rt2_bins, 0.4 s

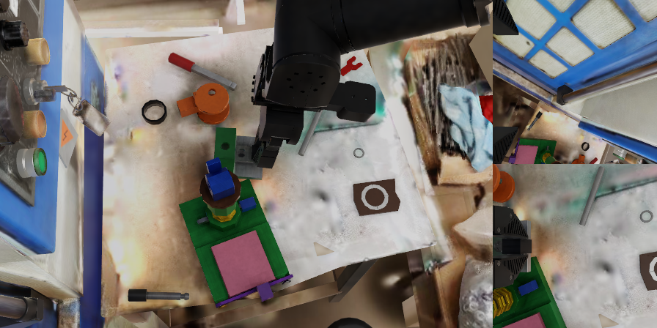R 428 -263 100, 12 11 -99, -66 75 0, 21. L 265 234 528, 54 -9 -84, -16 -99 0, 108. Camera 169 35 1039, 26 -26 -93, -71 -71 0

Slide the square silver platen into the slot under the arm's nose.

0 128 129 128 129 128 128 171 128 128 128 128 128 128 0
